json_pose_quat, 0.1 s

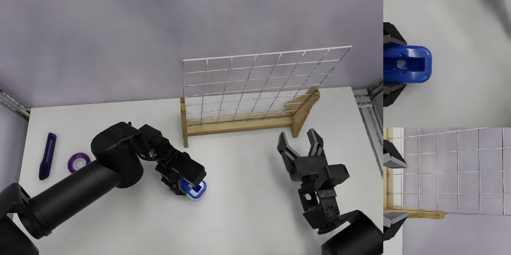R 380 -273 139, 100 0 -9, 0 -100 0, 70. L 304 27 30, -35 -35 -87, -71 70 0, 56. Camera 161 35 816, 37 -4 -93, -12 -99 0
{"right": {"position": [0.380, -0.273, 0.139], "rotation": [0.000, 0.737, -0.001, 0.676], "gripper": 0.070}, "left": {"position": [0.304, 0.027, 0.030], "rotation": [0.237, 0.373, -0.892, 0.100], "gripper": 0.056}}

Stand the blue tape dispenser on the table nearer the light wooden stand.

{"left": {"position": [0.301, 0.026, 0.029], "rotation": [0.237, 0.373, -0.892, 0.099], "gripper": 0.078}}
